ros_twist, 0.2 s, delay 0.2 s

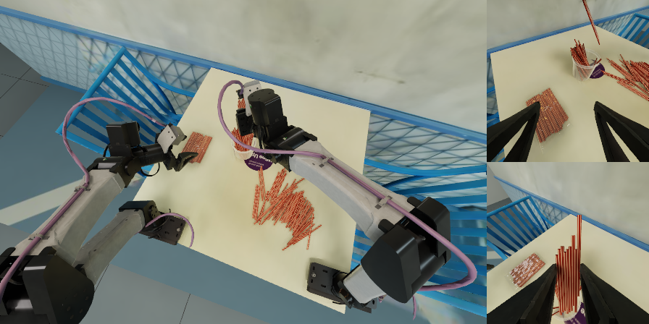R 390 113 227, 66 56 -51, 63 -78 -3, 32. L 255 268 149, 67 -54 -51, -62 -79 2, 74. Camera 40 12 699, 36 11 -93, 29 -96 0

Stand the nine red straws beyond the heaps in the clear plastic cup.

right_twist: {linear: {x: -0.026, y: -0.023, z: -0.125}, angular: {x: 0.15, y: -0.17, z: 0.03}}
right_gripper: {position: 0.029}
left_twist: {linear: {x: 0.000, y: 0.000, z: 0.000}, angular: {x: 0.00, y: 0.00, z: 0.00}}
left_gripper: {position: 0.075}
